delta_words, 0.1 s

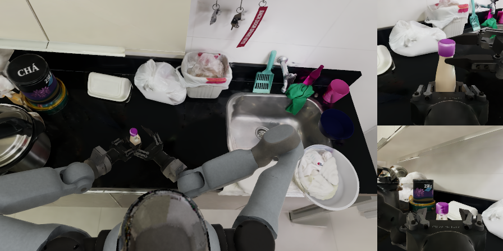R -121 923 418, -73 1 68, 68 -1 73, 74. L -125 1012 425, 54 49 69, 78 1 -62, 44. Camera 1296, 9 89 45, 100 -10 0

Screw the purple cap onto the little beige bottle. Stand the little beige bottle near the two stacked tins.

R right 7 near 6 tipaway 0 open 2 L left 11 up 6 away 7 ccw 2 close 44
